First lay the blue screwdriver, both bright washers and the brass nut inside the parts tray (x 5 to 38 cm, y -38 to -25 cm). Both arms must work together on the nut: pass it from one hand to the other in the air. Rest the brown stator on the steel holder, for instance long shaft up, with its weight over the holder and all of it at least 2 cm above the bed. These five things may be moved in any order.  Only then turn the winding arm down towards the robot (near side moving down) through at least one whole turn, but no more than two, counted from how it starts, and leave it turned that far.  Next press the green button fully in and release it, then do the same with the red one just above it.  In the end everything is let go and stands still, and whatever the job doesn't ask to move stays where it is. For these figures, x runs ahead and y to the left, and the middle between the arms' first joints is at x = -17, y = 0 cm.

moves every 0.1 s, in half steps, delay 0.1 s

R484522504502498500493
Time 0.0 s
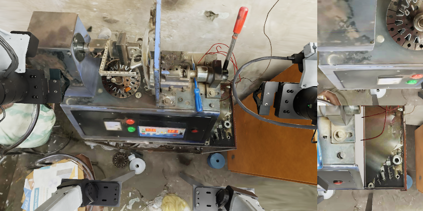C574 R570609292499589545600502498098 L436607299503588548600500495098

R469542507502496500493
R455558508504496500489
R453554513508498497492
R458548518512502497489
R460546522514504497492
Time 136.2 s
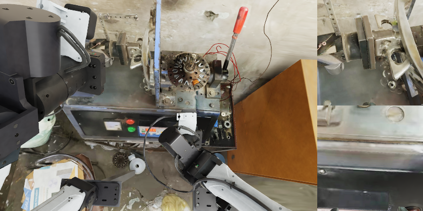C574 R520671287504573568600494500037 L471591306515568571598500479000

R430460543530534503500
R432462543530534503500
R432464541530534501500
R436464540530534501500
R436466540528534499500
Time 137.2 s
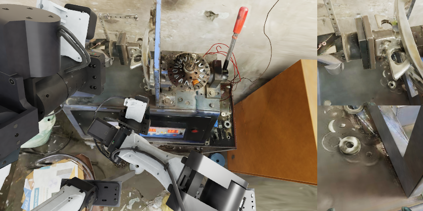C574 R484668303529555578594499467041 L471591306515568571598500479000

R497488530519520490500
R511494535517516490500
R504496544517516492500
R512498541513512493500
R520494538511510493500
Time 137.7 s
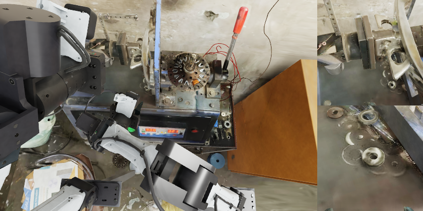C574 R481670308536551578591499459041 L471591306515568571598500479000

R523492532511506493500
R517492529512504495500
R512494525510502495500
R514498523509502493500
R518502522507502491500
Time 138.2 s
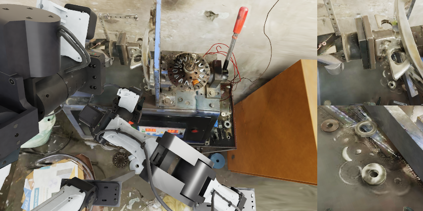C574 R483671313538549578589501455041 L471591306515568571598500479000

R520504520507502489500
R518502516507502489500
R515498511505502489500
R513496507505502489500
R513494507505502491500
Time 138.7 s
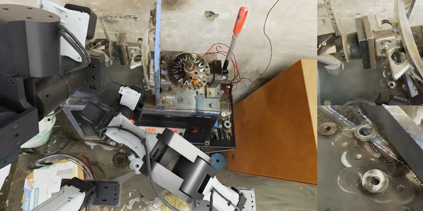C574 R484672315539549578589501455041 L471591306515568571598500479000

R513492507505500491500
R513490507507500491500
R513490507505502491500
R513488507505502491500
R513488507505502491500
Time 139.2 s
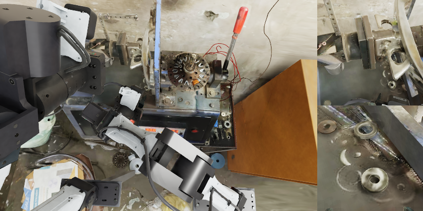C574 R484673315539549578589501455041 L471591306515568571598500479000

R511488507507502491500
R511488507507502491500
R511488507507502491500
R511488507505502491500
R511488507505502491500
R511488505505502493500
R509490505506502495500
R507490505506500495500
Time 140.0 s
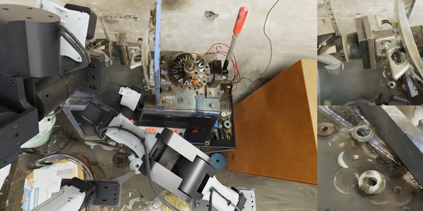C574 R485673315540547578589500455041 L471591306515568571598500479000

R507490505504500496500
R507490505504500496500
R509490505504502496500
R509492505504502496500
R509490505504502496500
R509490505504500496500
R509490505504500496500
R507490505504502496500
R508490503504502496500
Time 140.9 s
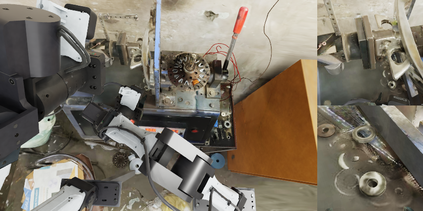C574 R485673315540547579589500455041 L471591306515568571598500479000

R508492503504502496500
R507490505
R507490505
R507490505
R507490505
R507490505
R506492503
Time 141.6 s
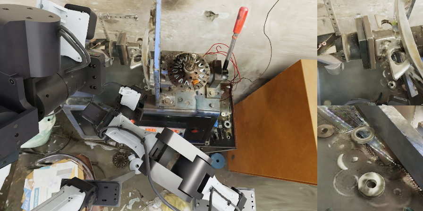C574 R485672315541546579589499455041 L471591306515568571598500479000

R504494504
R500496502
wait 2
R505506514
R510514525
R515522533
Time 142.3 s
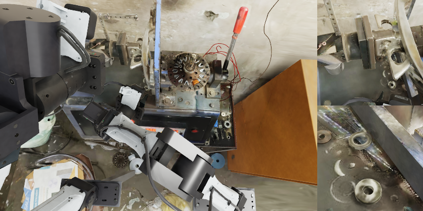C574 R486672316542545579589499454041 L471591306515568571598500479000

R515528533
R510528523
R504528516
R501524510
R503524508
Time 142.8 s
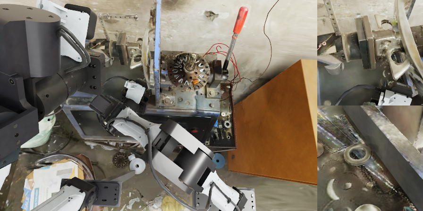C574 R489675322543544579588499453041 L471591306515568571598500479000

R505526508
R505528508
R503530508
R502526504
R500520500
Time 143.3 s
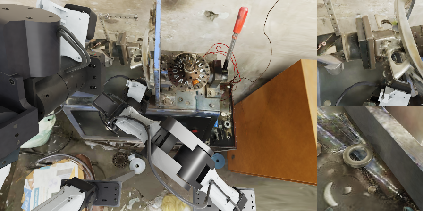C574 R490677324543544579588499453041 L471591306515568571598500479000

R500516498
R498514496
R500514496
R500514496
R500514496
R500514496
R500514496
R500514496
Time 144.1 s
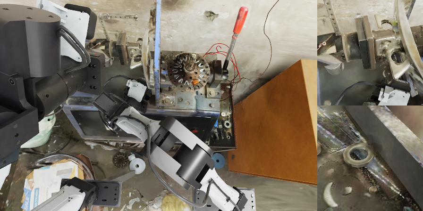C574 R490678325543544579588499453041 L471591306515568571598500479000

R500514496
R498510496
R498508498
R498506498
R498506498
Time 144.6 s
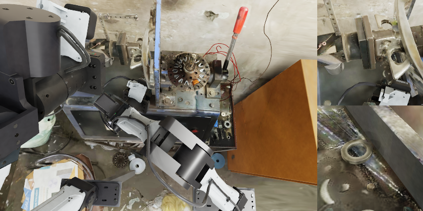C574 R490679324543544579589498454041 L471591306515568571598500479000

R498506498
R498506498
R498506498
R498506498
R498506498
R498506498
R498506498
R500506498
R500506498
R500506498
R500506498
R500506498496498500495
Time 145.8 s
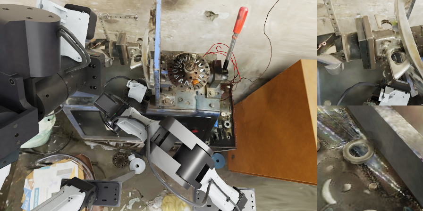C574 R490679324542544579589499454041 L471591306515568571598500479000

R500506496496498500495
R502506496496498498492
R502506496496498498492
R504506496496500498492
R504504496496500498492
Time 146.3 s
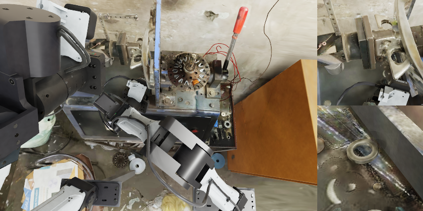C574 R489679325541544580589500454031 L471591306515568571598500479000

R505504493496500498492
R504504496498500498492
R504504496498500498492
R503504494496500498492
R505504493496500498495
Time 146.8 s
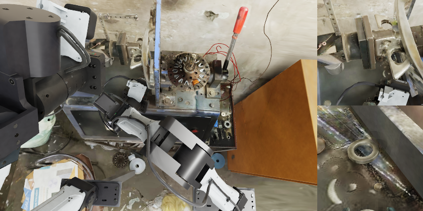C574 R489679325541544580589500454022 L471591306515568571598500479000

R505504493496500498495
R506504495496500498506
R503504494
R504504496
R503504494
R503504494
R503504494
R506504495
R504504496
R504504496
R504504496
R503504494
R504504496
R504504496
R504504496
R504504496
R504504496
R504504496
R504504496
R504504496
R504504496
R502474496498500498500
R498446496500500500500
R498446498
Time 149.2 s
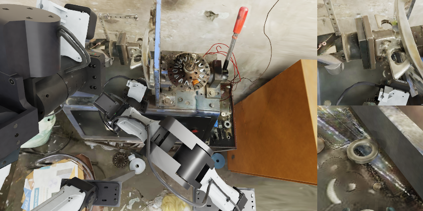C574 R489679324541545579589499454022 L471591306515568571598500479000

R494448503
R476446482511500507500
R460442460513502509500
R456438438513500511500
R446436423513498511500
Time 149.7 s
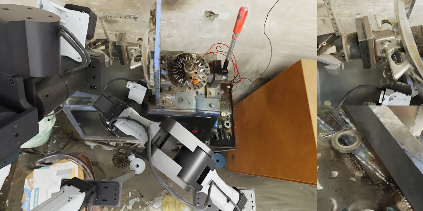C574 R490678320543548576589492454022 L471591306515568571598500479000

R460436419513496513500
R472430422511494515500
R483428425510492517500
R489430423507490515500
R503442427506486516500
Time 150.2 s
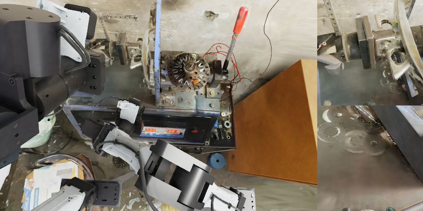C574 R485675302538551577591491461022 L471591306515568571598500479000

R517452430502482516500
R539460450498480516500
R544462472498476520500
R546466494498474520500
R543472506498472520500
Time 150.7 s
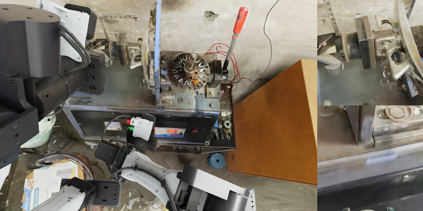C574 R497673287529559576595489472022 L471591306515568571598500479000

R542474518498474520500
R542476520498474520500
R540474518500472518500
R540474520500470518500
R540474520500470518500
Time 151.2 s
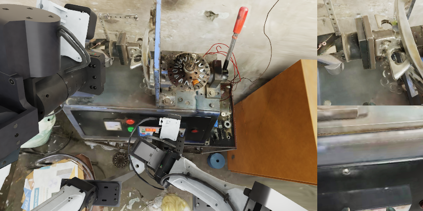C574 R515675284517569570598490486022 L471591306515568571598500479000

R542476522502470516500
R542476522504472516500
R542478522503474514500
R544478524505476512500
R547480526507478509500
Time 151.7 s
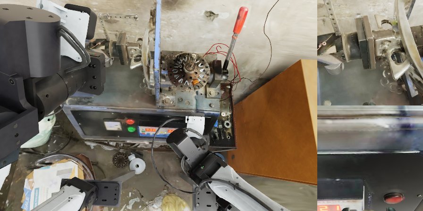C574 R532677283507577563600495496022 L471591306515568571598500479000

R551484525509480509500
R551484527511482507500
R553484529513486507500
R553482533515488505500
R558482537516490504500
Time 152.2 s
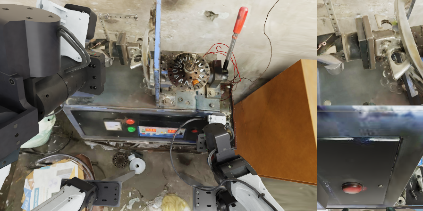C574 R548682282502583556600499498022 L471591306515568571598500479000

R560484540518492502500
R564484542520492500500
R566486542520492496500
R571486545522492494500
R575488547521494492500
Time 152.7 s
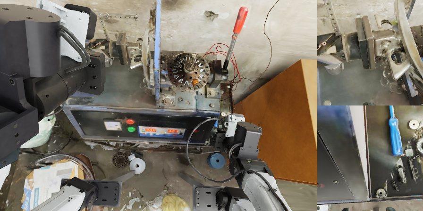C574 R564686281502586552600503492022 L471591306515568571598500479000

R577492551523494490500
R582494556525494488500
R581500565529492485500
R583504572531492483500
R580510579532490481500
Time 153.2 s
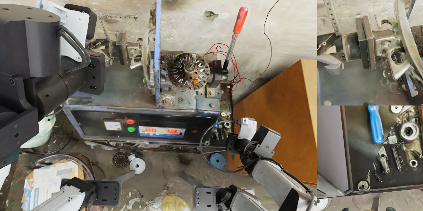C574 R577697279499589546599507487022 L471591306515568571598500479000

R580514583534490479500
R572522583536490476500
R566528582536490476500
R558532581536490476500
R556534583538492476500
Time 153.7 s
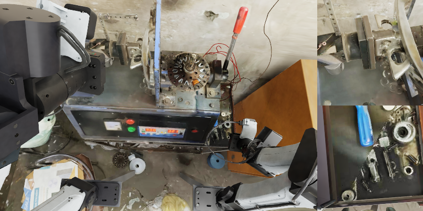C574 R582711281497588547599509489022 L471591306515568571598500479000

R552536581538492474500
R550540580538492474500
R547540576536492476500
R547540576534492477500
R545540574534492479500
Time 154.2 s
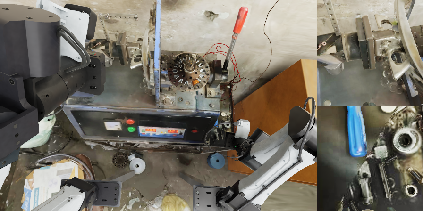C574 R585730287496585553599508494022 L471591306515568571598500479000

R541544570530494479500
R537544575528494481500
R534542579526494481500
R531532593525494484500
R526524602523494486500
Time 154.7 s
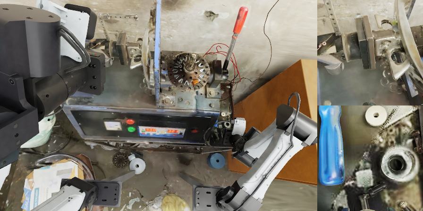C574 R589744294498581559600505496022 L471591306515568571598500479000

R521512611519496488500
R516508609513500491500
R514506603509502493500
R511508597505504493500
R515508597505506493500
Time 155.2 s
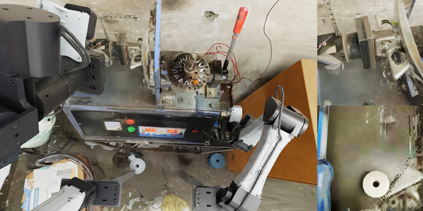C574 R590749314497576564600502502022 L471591306515568571598500479000

R515508595503506494500
R512504565503506494500
R512506559504506496500
R511510553504506496500
R511510555505506493500
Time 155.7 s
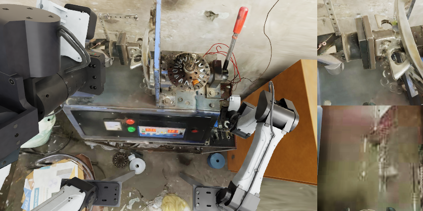C574 R590752326497577564600503502022 L471591306515568571598500479000

R511508555507506491500
R511506549507504491500
R512506545507504491500
R514498537509504493500
R512496537509504491500
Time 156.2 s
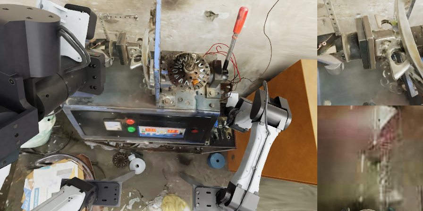C574 R590756331497578562600503501022 L471591306515568571598500479000

R512496537511504491500
R512496541511504491500
R512496543511504491500
R512494543511504491500
R512492541511504491500
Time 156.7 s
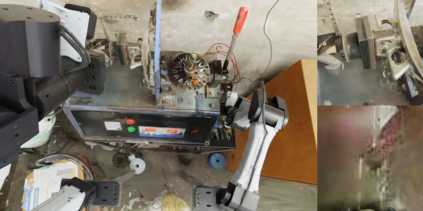C574 R590759333497579562600504501022 L471591306515568571598500479000

R511488535511504491500
R511486529511504491500
R511486527511504491500
R511486527511504491500
R511486527511504491500
R511486527511504491500
R511486527511502491500
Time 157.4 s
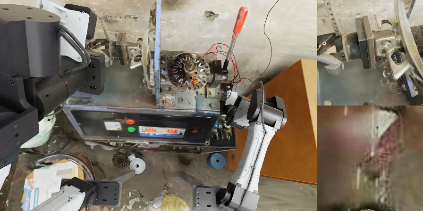C574 R591760334497578562600503500022 L471591306515568571598500479000

R510486525509502493500
R510486519509502493500
R510486517508502495500
R508486517508502495500
R508486517508500495500
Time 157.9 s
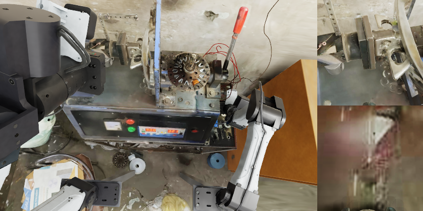C574 R591760335499578563600502499022 L471591306515568571598500479000

R506486518508500495500
R506486518508500495500
R506486518508500495500
R506486518508500495500
R506486518508500495500
R506488518508500495500
R505488514508500497500
R505492512
R505494508
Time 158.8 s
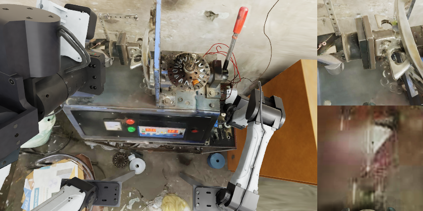C574 R591759337500576565600500499022 L471591306515568571598500479000

R505496506
R504496504
R502496504
R502498504
R502500502500500500514
R500502500500500500512
R500502500500500500508
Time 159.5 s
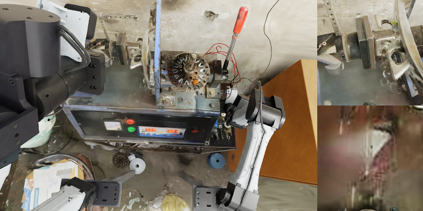C574 R592758337501576565600500499030 L471591306515568571598500479000

hold
hold
hold
R503462486
R505420471
R505412449
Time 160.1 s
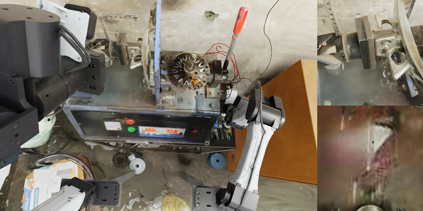C574 R589759331499579561600502499034 L471591306515568571598500479000

R515406464510500497500
R525422467516500494500
R519442450512500495500
R512452441510498495500
R509450443512496495500
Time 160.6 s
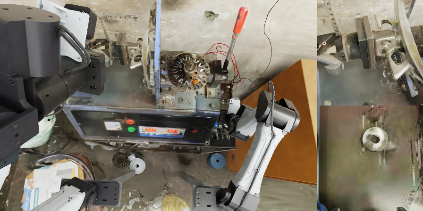C574 R589751315501581559600502496034 L471591306515568571598500479000

R514442452516494494500
R516438456518494494500
R514432458515494493500
R510428461515494493500
R504412459513492493500
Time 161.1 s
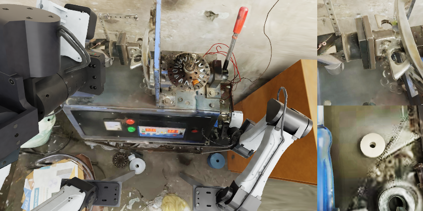C574 R589746301501581559600502495034 L471591306515568571598500479000

R502400460512492495500
R501374468510492495500
R498354478507492493500
R488346481506490495500
R480352476500492500500
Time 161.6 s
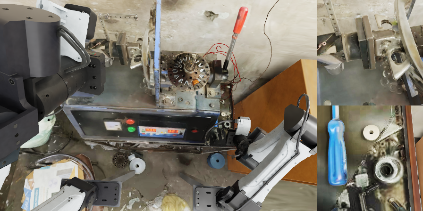C574 R589721292504578562600498496034 L471591306515568571598500479000

R461368466494492505500
R441382455489494507500
R421404451487494511500
R407424449483496514500
R406454445479500516500
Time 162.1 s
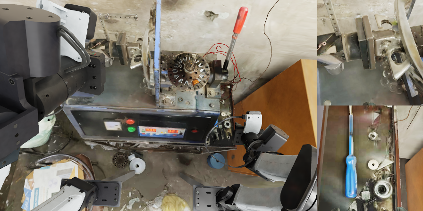C574 R583693291505574568600493500034 L471591306515568571598500479000

R412472446479504514500
R419486448479506514500
R423490453483508512500
R426488461487510507500
R430488466490512505500
